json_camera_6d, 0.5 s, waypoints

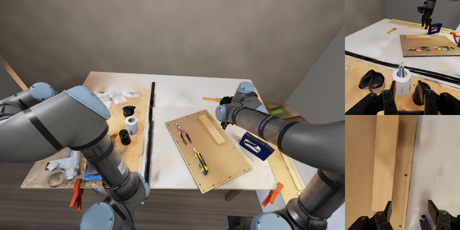R 348 70 1020, -3 66 75, 85 -38 36, 69. L -378 -27 905, 80 22 56, 30 67 -68, 46. Camera 899, 3 -66 -75
{"right": {"position": [0.348, 0.070, 1.020], "rotation": [-0.521, -0.653, 0.549, 0.853, -0.377, 0.361], "gripper": 0.069}, "left": {"position": [-0.378, -0.027, 0.905], "rotation": [0.523, -0.712, -0.469, 0.300, 0.669, -0.680], "gripper": 0.046}}

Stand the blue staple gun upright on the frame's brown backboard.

{"right": {"position": [0.498, 0.121, 0.917], "rotation": [-0.726, -0.530, 0.438, 0.687, -0.532, 0.494], "gripper": 0.069}, "left": {"position": [-0.378, -0.027, 0.905], "rotation": [0.523, -0.712, -0.469, 0.300, 0.669, -0.680], "gripper": 0.046}}
